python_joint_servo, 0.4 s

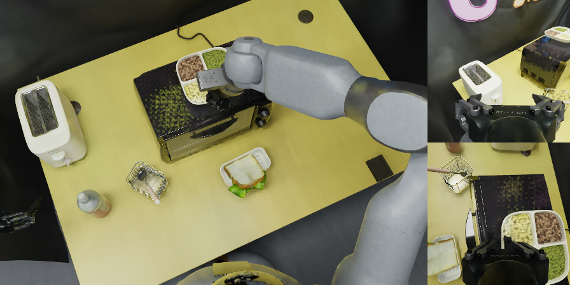R joints -118 -81 69 88 77 -19 -37, 525 19 258, 16 28 -95, 96 17 21, 6. L joints 141 -53 -114 -121 -51 34 52, 305 476 317, 77 -28 -57, -36 -93 -3, 102. Camera 84 35 1249, 31 -2 -95, -7 -100 0
right.servo_j([-2.062, -1.415, 1.212, 1.542, 1.350, -0.328, -0.644])
right.gripper.move(0.006)
left.servo_j([2.463, -0.917, -1.986, -2.109, -0.892, 0.601, 0.902])
left.gripper.move(0.102)

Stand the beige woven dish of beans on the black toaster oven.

right.servo_j([-2.135, -1.408, 1.274, 1.514, 1.284, -0.356, -0.651])
right.gripper.move(0.000)
